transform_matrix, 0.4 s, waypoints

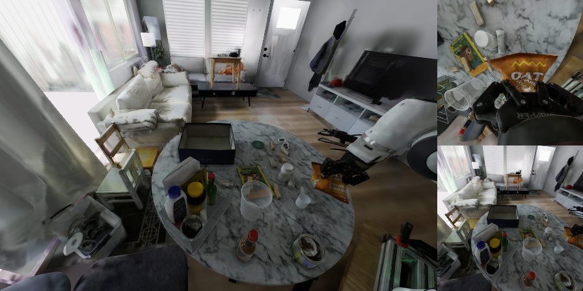R 341 -139 158, 14 9 -99, -87 -47 -17, 57. Camera 379 434 601, 57 -54 -63, -66 -75 5
matrix: 0.474 -0.869 0.143 0.341 -0.880 -0.466 0.086 -0.139 -0.008 -0.167 -0.986 0.158; gripper: 0.057

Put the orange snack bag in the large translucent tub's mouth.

matrix: -0.020 -0.987 0.158 0.379 -0.993 0.038 0.112 -0.063 -0.117 -0.155 -0.981 0.197
